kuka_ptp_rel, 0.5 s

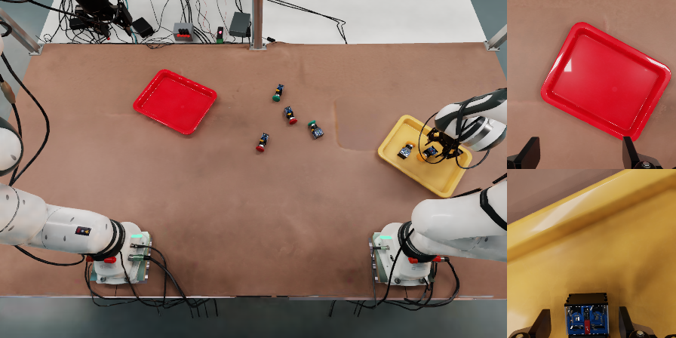R joints -20 13 -9 -150 13 162 22, 373 -743 34, 0 0 -100, -88 -48 0, 61. L joints -8 2 1 -96 -1 105 -7, 602 455 425, 11 -4 -99, 0 -100 4, 73. Camera -76 14 1034, 34 1 -94, 1 -100 -1

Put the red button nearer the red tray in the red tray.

R: PTP_REL {A1 -1.70, A2 -15.93, A3 -0.27, A4 0.82, A5 -8.26, A6 -16.15, A7 5.81}
R: GRIP(72.8)
L: PTP_REL {A1 -5.76, A2 -0.87, A3 -6.05, A4 -10.69, A5 1.16, A6 8.26, A7 -7.61}
L: GRIP(72.6)
